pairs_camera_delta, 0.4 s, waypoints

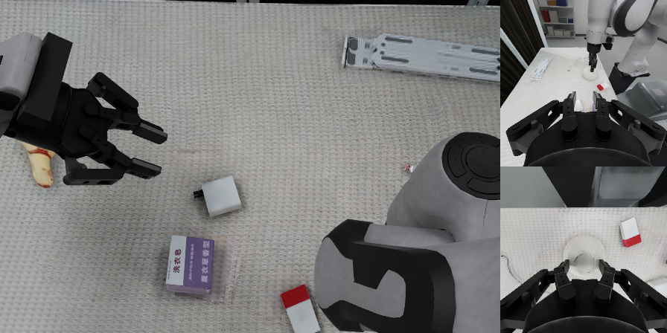R 194 125 802, -1 39 92, -100 -2 0, 62. L -120 -18 691, 81 32 49, -11 90 -42, 36. Camera 859, 0 -38 -92

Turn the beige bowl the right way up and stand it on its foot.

R: position x=+0 y=-1 z=+0 rotation rx=+0.0 ry=-0.2 rz=-0.4 grip=-6 | L: position x=+0 y=+0 z=+0
